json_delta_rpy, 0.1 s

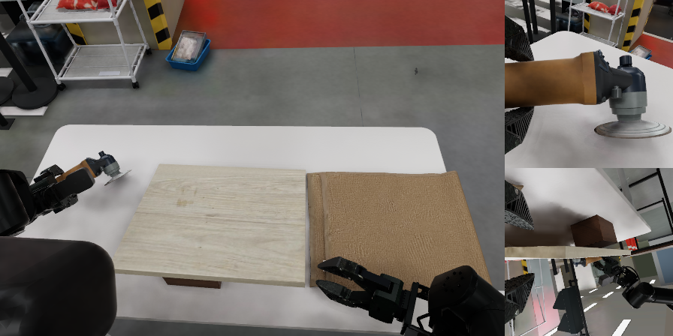R 321 -275 95, 37 92 -10, 26 0 97, 55. L 562 404 56, 71 24 -66, -54 -42 -73, 52. Camera 17 -207 886, 59 10 -80, 7 -100 -7

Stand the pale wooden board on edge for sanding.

{"left": {"position": {"x": 2.4, "y": 1.0, "z": 0.3}, "rotation": {"roll": 1.5, "pitch": -2.3, "yaw": -2.5}, "grip": 0.09}}
